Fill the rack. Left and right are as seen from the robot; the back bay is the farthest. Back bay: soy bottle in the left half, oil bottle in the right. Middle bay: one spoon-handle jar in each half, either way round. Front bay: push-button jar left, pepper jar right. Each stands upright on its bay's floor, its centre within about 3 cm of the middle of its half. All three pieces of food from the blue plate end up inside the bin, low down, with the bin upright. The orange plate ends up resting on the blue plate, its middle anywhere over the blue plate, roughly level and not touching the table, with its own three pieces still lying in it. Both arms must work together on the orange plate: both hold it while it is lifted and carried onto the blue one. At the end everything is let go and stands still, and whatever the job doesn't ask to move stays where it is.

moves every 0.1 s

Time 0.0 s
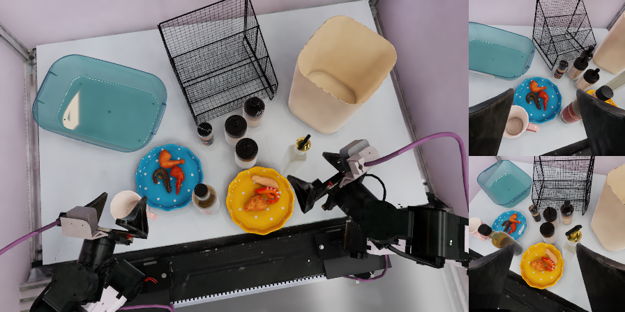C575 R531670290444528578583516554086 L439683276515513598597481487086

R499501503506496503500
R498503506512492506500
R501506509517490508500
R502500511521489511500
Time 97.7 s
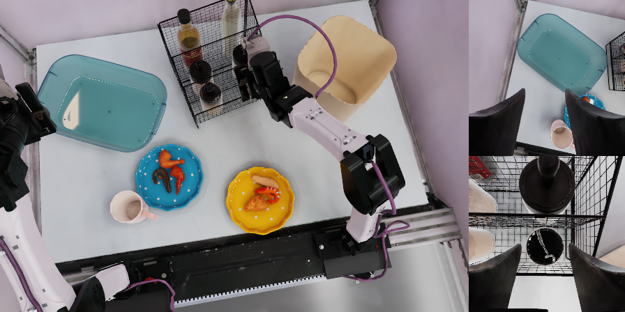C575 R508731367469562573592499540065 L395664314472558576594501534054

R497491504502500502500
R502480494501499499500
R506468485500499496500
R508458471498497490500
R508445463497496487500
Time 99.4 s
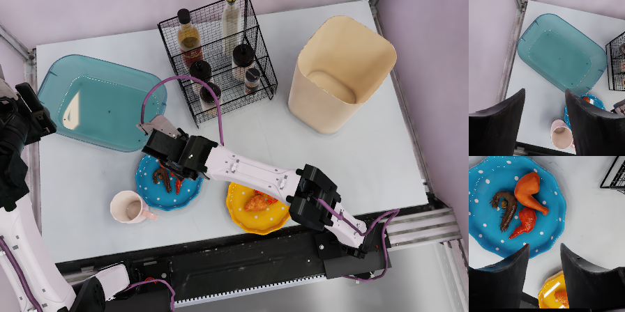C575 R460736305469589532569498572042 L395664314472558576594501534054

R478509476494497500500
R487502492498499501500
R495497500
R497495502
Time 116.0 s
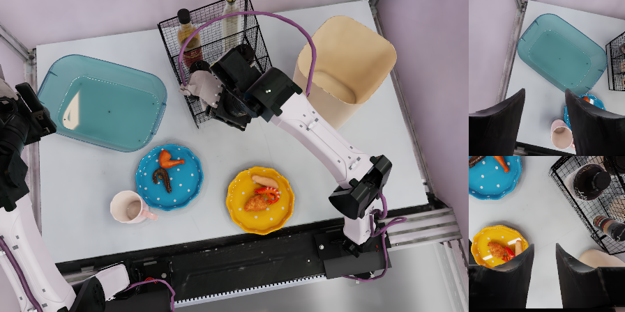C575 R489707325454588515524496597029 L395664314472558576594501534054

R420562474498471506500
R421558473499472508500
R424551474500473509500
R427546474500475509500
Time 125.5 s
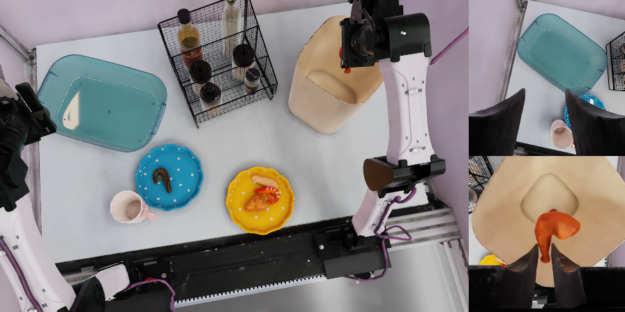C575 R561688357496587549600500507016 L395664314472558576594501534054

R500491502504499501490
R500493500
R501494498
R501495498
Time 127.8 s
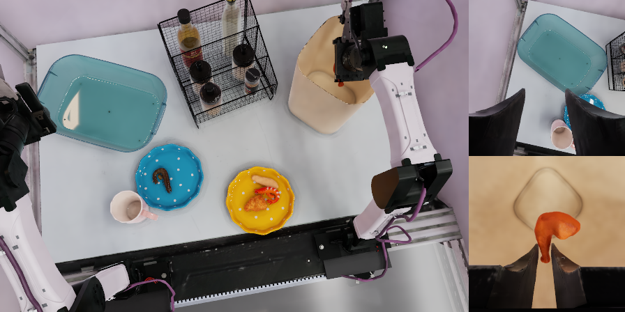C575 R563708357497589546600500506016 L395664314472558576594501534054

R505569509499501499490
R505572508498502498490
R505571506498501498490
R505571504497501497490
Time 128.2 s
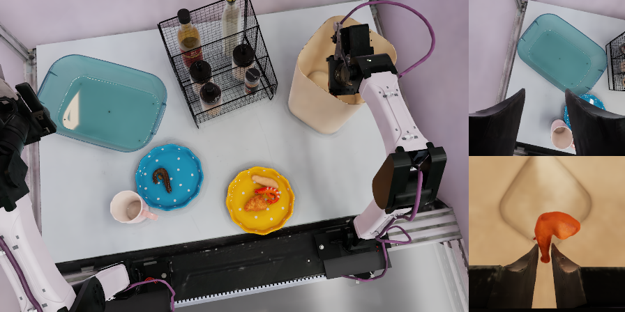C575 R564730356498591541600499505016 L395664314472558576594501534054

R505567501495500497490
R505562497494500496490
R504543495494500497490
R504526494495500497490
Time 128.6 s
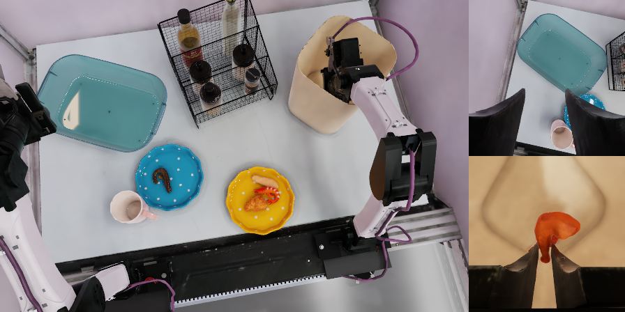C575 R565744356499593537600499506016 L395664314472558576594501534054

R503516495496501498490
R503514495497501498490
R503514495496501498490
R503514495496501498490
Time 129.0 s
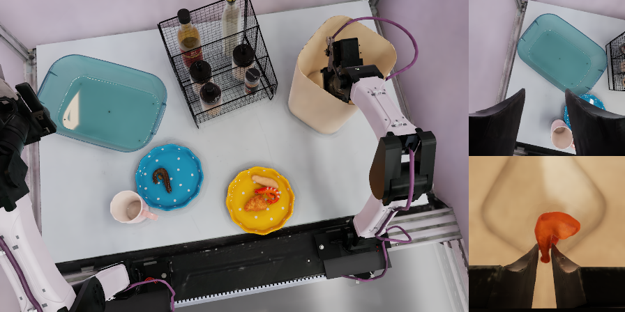C575 R564744356499593537600499506016 L395664314472558576594501534054

R504514494496501498490
R503514494496501498490
R503513494496501498490
R503511494497501498490
R503507495
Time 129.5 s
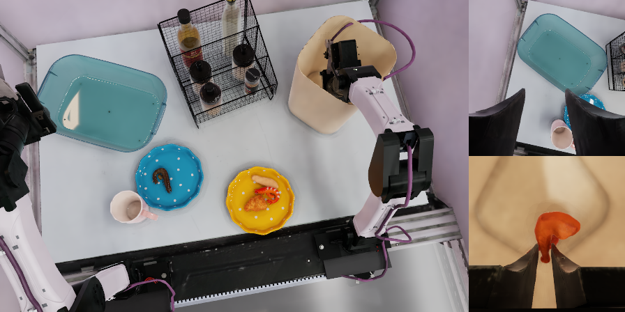C575 R565748355500594534600497506016 L395664314472558576594501534054

R502503497
hold
hold
hold
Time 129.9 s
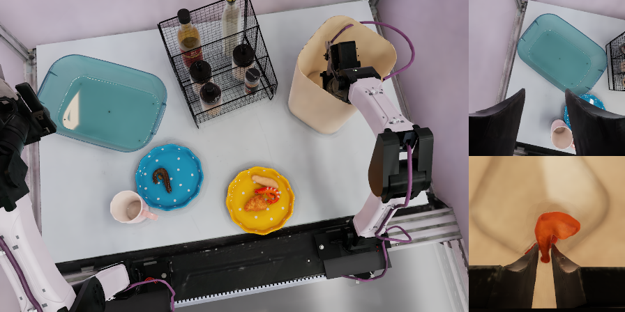C575 R566748354501594534600497505016 L395664314472558576594501534054

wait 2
R500499500500500500514
R499499500500500500514
R499499500500500500513
hold
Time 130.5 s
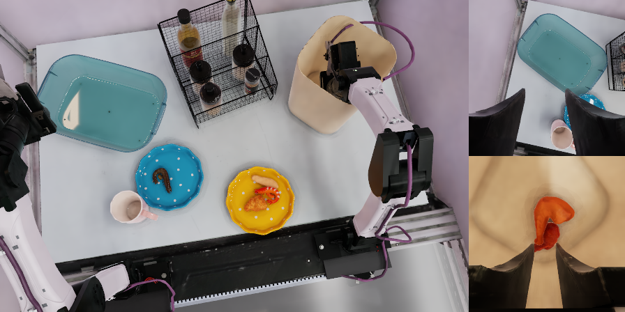C575 R566748354501594534600497505029 L395664314472558576594501534054

hold
hold
hold
R498483498
R497466496500500502500
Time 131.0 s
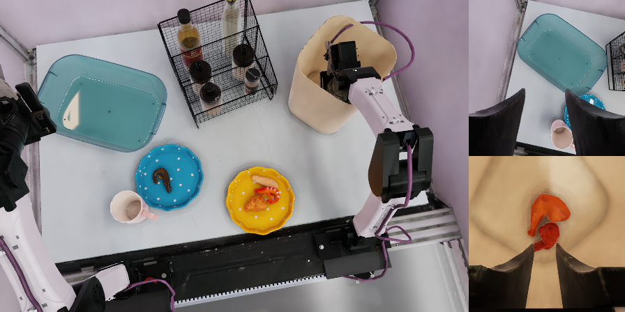C575 R566748354502594533600496505029 L395664314472558576594501534054

R495445494501500503500
R494424495504500503500
R492409495506499504500
R492404492506499504500
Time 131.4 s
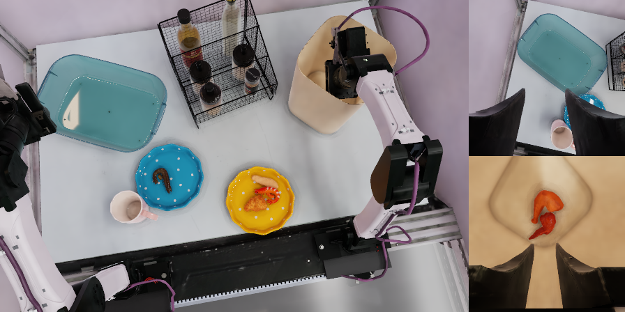C575 R566733355501593536600497505029 L395664314472558576594501534054

R490413490504498503500
R489425487501497503500
R489435485500497503500
R490441486499497503500
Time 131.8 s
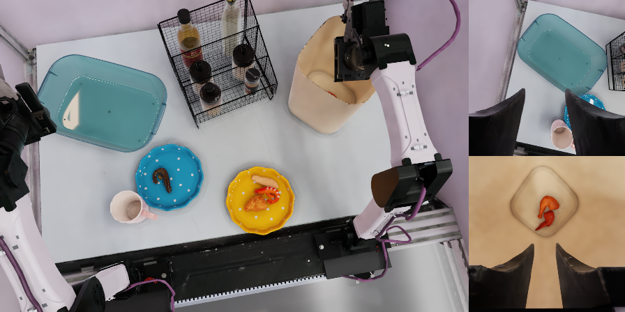C575 R564704357499589546600498506029 L395664314472558576594501534054

R488450486499497503500
R485459485498498503500
R474462477498497503500
R466460472500497503500
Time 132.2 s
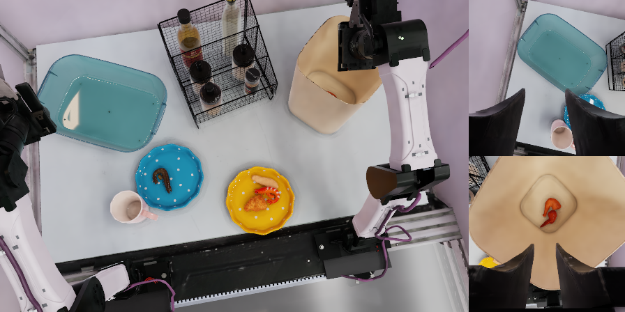C575 R560688355496586550600500507029 L395664314472558576594501534054

R449466463501497502500
R438475456502497500500
R427493458502496500500
R422499463506496502500
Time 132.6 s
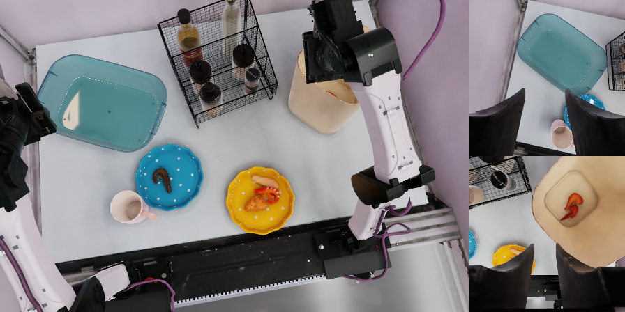C575 R538683344492586550599499517029 L395664314472558576594501534054

R426509465506497503500
R427515469507498504500
R427524472506497503500
R426532473504497503500
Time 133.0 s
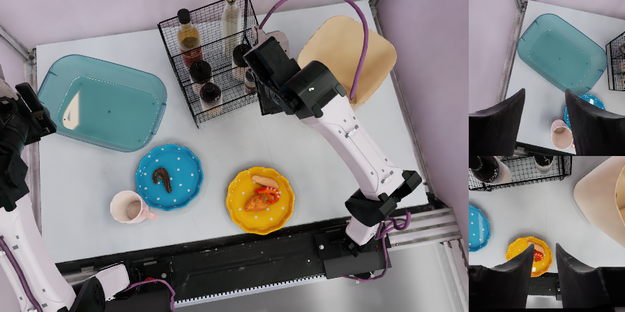C575 R514692331489586549596497527029 L395664314472558576594501534054

R427536472504496503500
R428539472503496503500
R428545472503496503500
R427548472502495502500
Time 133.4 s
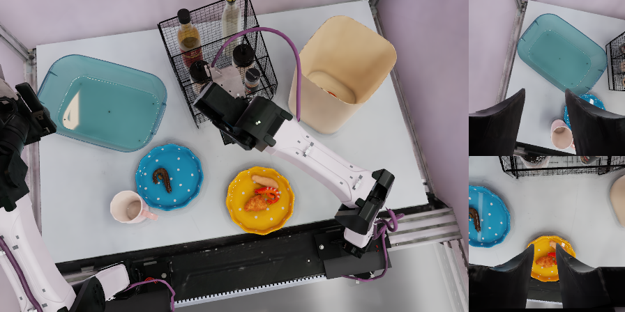C575 R493705319484586548594497535029 L395664314472558576594501534054

R426543472503495505500
R423535472504494507500
R424536470503494508500
R425538468503493507500
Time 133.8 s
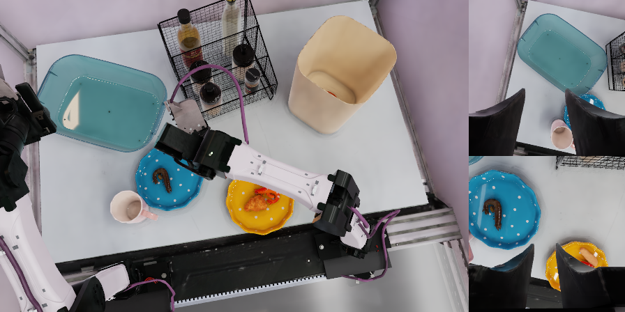C575 R472721307479586546590498544029 L395664314472558576594501534054

R428537469502493507500
R430534470502493508500
R441526475502494507500
R450519480502495507500
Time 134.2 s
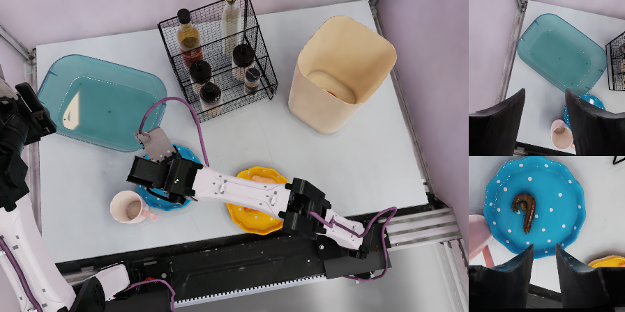C575 R454735297474586543585500552029 L395664314472558576594501534054

R470511488502497504500
R486506495501499501500
R495499500
R496496502
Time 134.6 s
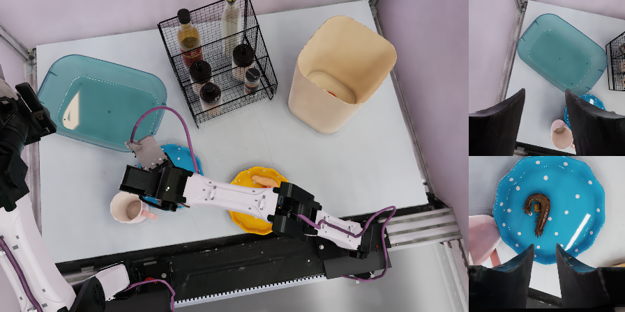C575 R449739294472586543584500554029 L395664314472558576594501534054

R497495501
R497496501
R497496501
R497496501
R498496501
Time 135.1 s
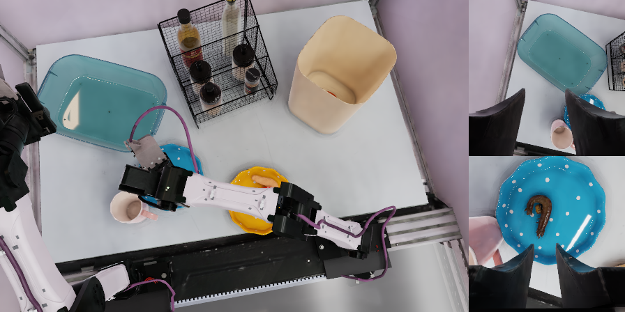C575 R449738294471585543584501554029 L395664314472558576594501534054

hold
hold
R502502500
R501502500
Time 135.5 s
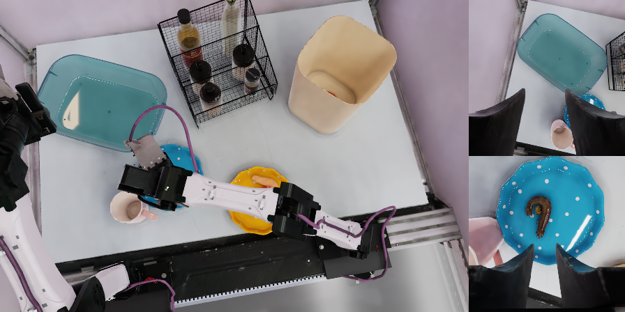C575 R449738295472585544584501554029 L395664314472558576594501534054

hold
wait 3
R495513503500499501500
R490526506500499502500
R488539510
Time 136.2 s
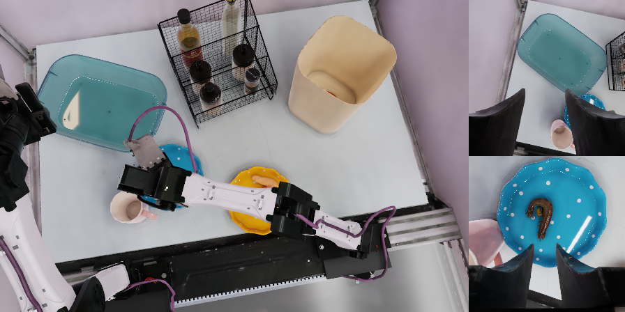C575 R447740295471585544584501554029 L395664314472558576594501534054

R489549512
R493544510
R494533510
R494520510
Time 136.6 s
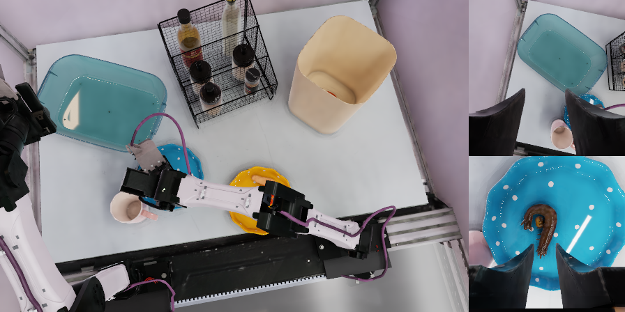C575 R446752296472586544585500553029 L395664314472558576594501534054

R494513509
R498511506
R502510503499498499500
R503509502
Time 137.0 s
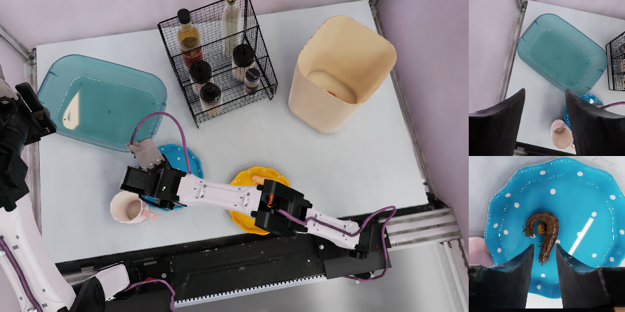C575 R444753298470584545585502553029 L395664314472558576594501534054

R504508502
R504508502
R503507502
R503508502
R504507502
R503507502
R503506501
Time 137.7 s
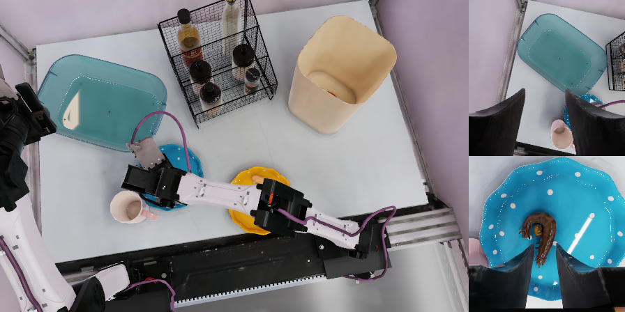C575 R445754298471585545584500554029 L395664314472558576594501534054

R501504499
R499502498
R498500498
R498499498
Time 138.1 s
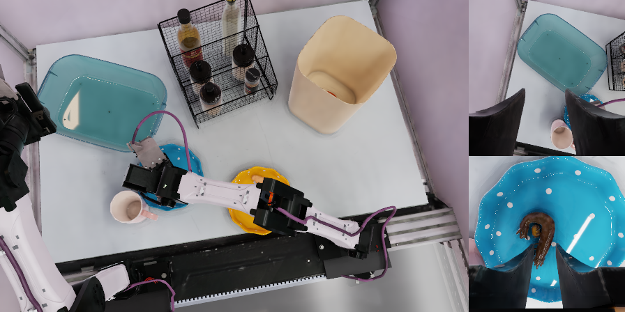C575 R445755299471586543584500555029 L395664314472558576594501534054

hold
hold
hold
R500499499500500500471
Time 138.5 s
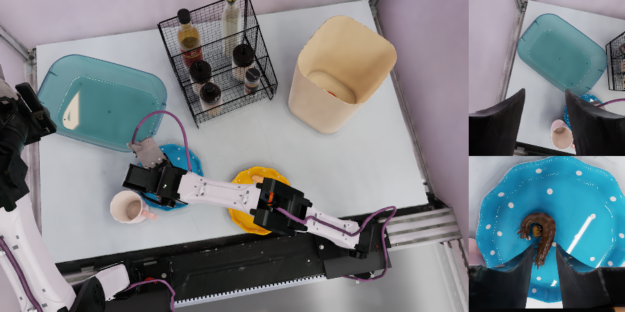C575 R445755299471585543584501555024 L395664314472558576594501534054

R500500499500500500471
R500499499500501500482
R500499500500501500483
R500499500500501500483
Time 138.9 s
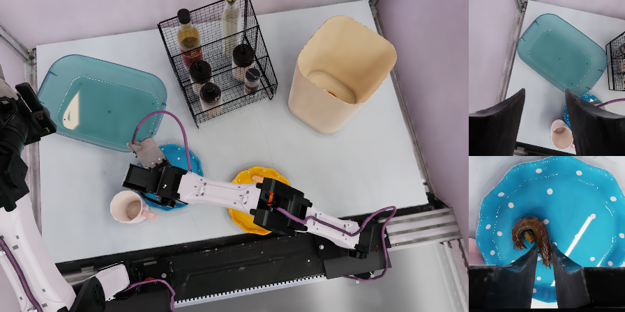C575 R445755299471586543584501555018 L395664314472558576594501534054

hold
R503484500
R506468501500502499490
R511456504500503499490
R512445507500505501490
R527440512500506500490
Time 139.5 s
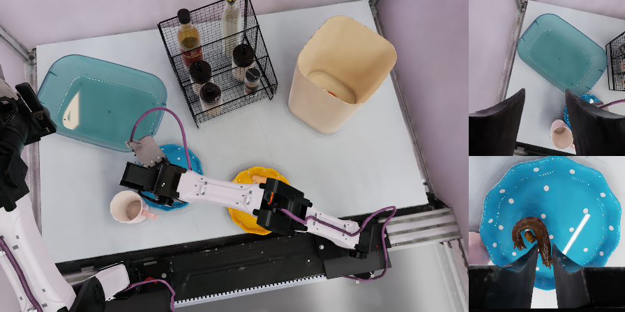C575 R447750298475587542584498554018 L395664314472558576594501534054

R544435517500507499490
R559422525501508500490
R569417530501507501490
R574421531501507500490
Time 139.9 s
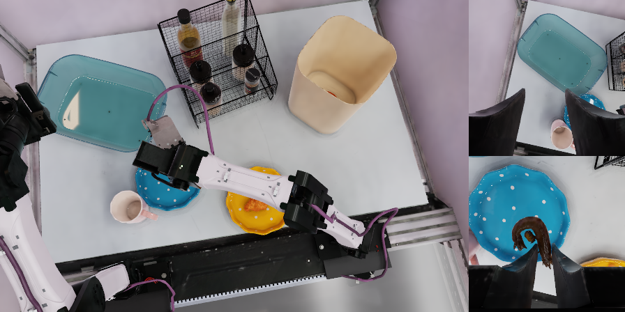C575 R462731306478587544588498547018 L395664314472558576594501534054

R576431530500505498490
R576439527499504497490
R577444525499503497490
R577443525500503498490
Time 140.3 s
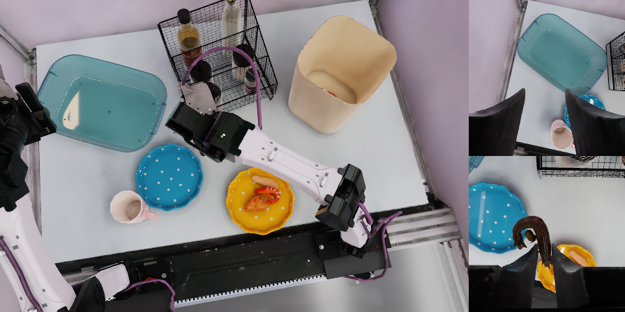C575 R483713318481586547592499539018 L395664314472558576594501534054

R577439525501504499490
R578441525501504499490
R578444524501503499490
R578447524501503500490
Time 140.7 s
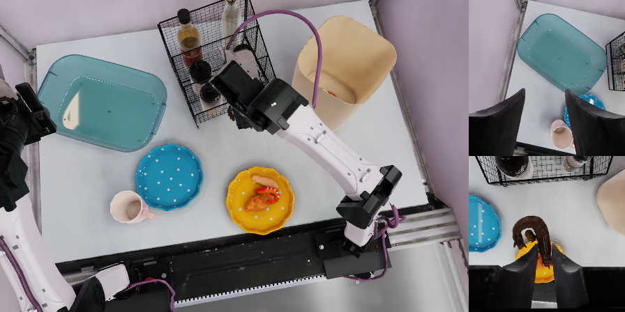C575 R505699329487586548595498530018 L395664314472558576594501534054

R579449523501503500490
R578455525501503500490
R577461527501503500490
R576469530502503501490
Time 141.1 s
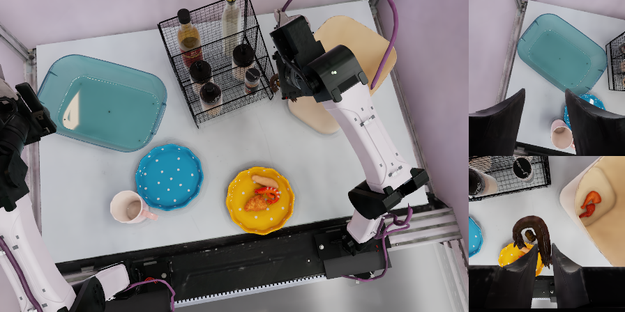C575 R530687341491585551598498520018 L395664314472558576594501534054

R575475534504503501490
R571489538504503501490
R567501542503504501490
R555508536502503501490
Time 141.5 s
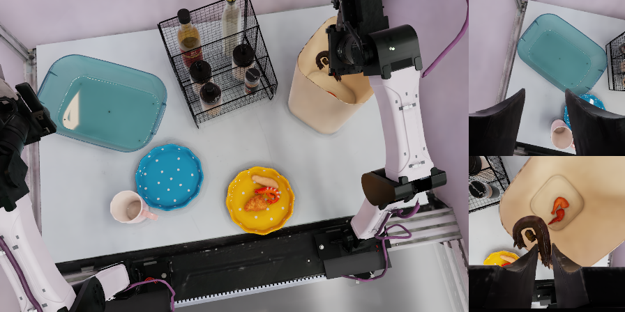C575 R556685352497585553600498509018 L395664314472558576594501534054

R544510533502502501490
R526503520503501501490
R514498509502501501490
R502496503
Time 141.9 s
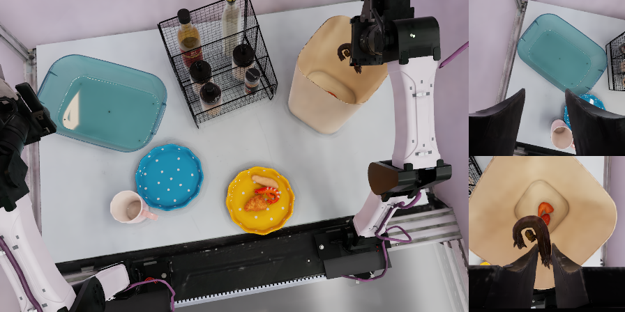C575 R566687358500585552600498503018 L395664314472558576594501534054

R499495502
R498495502
R498495502
R498495502
R498495502
R499495502
R499495502
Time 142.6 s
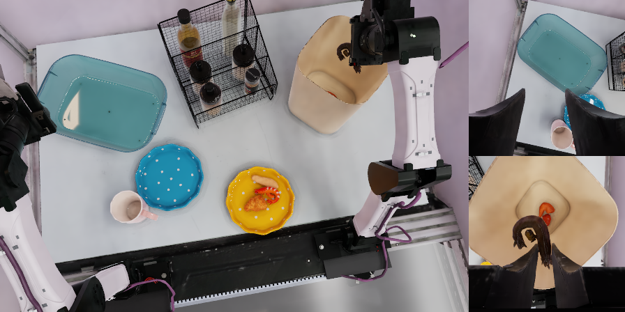C575 R566687358499585553600499504017 L395664314472558576594501534054

R499496502
R500498501
hold
hold
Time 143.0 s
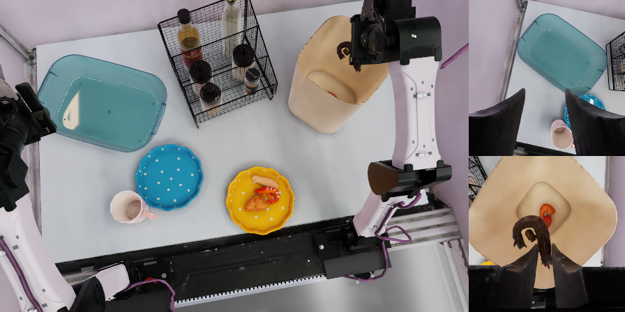C575 R566686358498584554600499504017 L395664314472558576594501534054

hold
R498508505502500500490
R497517509503500501490
R497531509
R498534506502500501490
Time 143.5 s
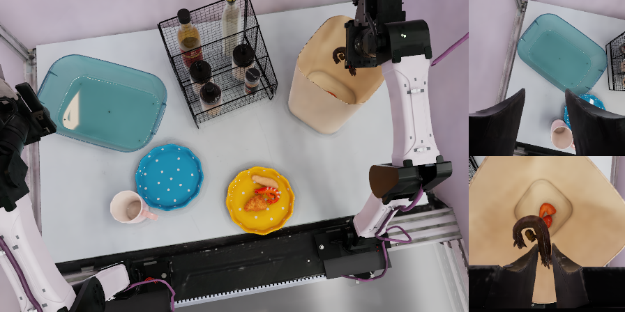C575 R565696359499587550600499505017 L395664314472558576594501534054

R497534505504499501490
R497535506505499502490
R497545506503499502490
R497553506502500502490
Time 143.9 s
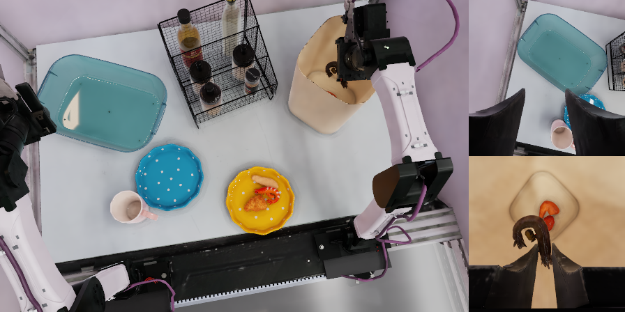C575 R565712359498589546600500506017 L395664314472558576594501534054

R497558505500500501490
R497562504500500501490
R498559503500500501490
R498561502499500501490
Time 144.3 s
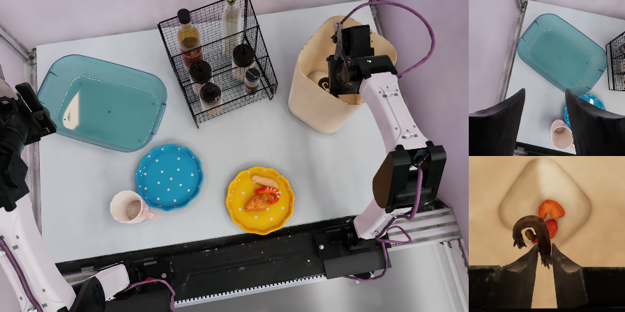C575 R564729358497590543600500506017 L395664314472558576594501534054

R499555500497500500490
R499550498496500500490
R500531496497500500490
R501517494498500500490
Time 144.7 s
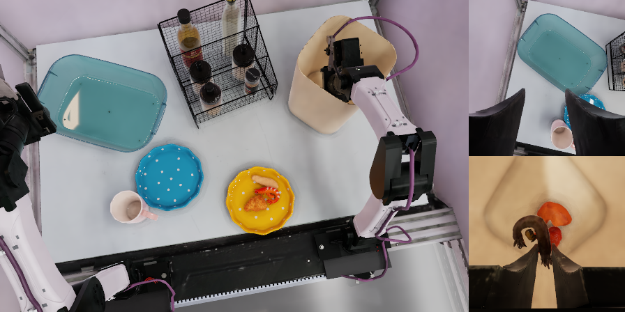C575 R564745357497592539600500506017 L395664314472558576594501534054

R501507494
R501505494
R501505493
R501506493
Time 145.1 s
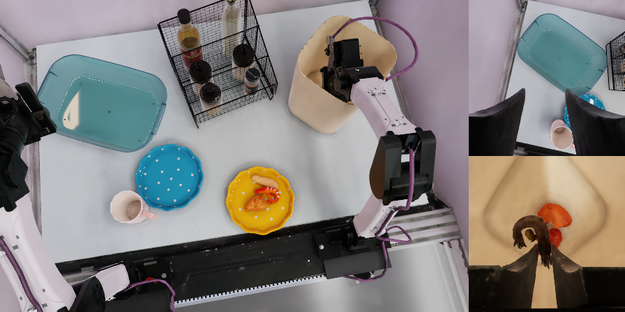C575 R564745357497592539600500507017 L395664314472558576594501534054

R501505493
R500502495
R500499498
R500497500
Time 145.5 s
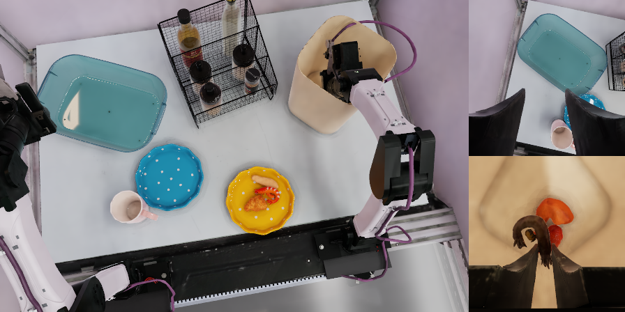C575 R564747355497593537600500507017 L395664314472558576594501534054

R500497501
R500497501
R500497501
R500497501
R500497501
R500497501
R500497501
R500497501
R500497501500500500514 L513510498497505499500
R500498501500500500514 L525520496494509498500
R500498500500500500513 L541534492491514496500
L553541489490518495500
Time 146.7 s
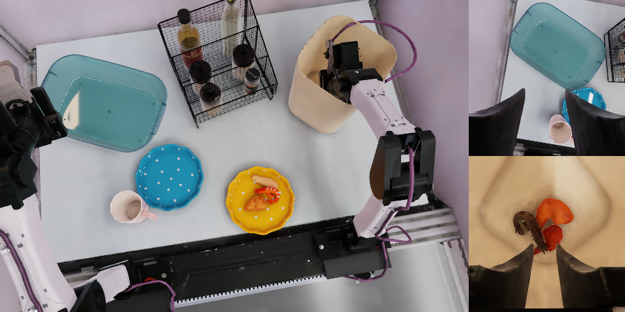C575 R564747356497593537600500507030 L401671313479564574596500528054

R501482498 L563547487489521493500
R502466496500501499500 L568550487490522491500
R504444494 L571553488489522490500
R505430494502501498500 L572556488489522488500
